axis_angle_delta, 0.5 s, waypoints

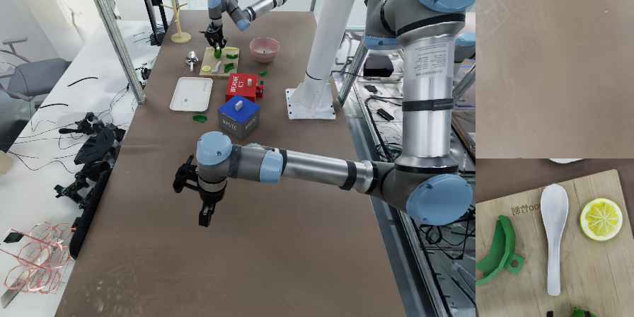R 554 -395 97, 0 -1 -100, 96 -28 0, 32. L 475 804 275, 11 5 -99, -21 -97 -7, 87. Camera 377 1125 1005, 2 -58 -81, -100 -3 0

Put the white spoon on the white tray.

right position: 0.4 6.7 -4.9; rotation: -0.03 -0.30 -0.95 1.3; gripper: 3.2
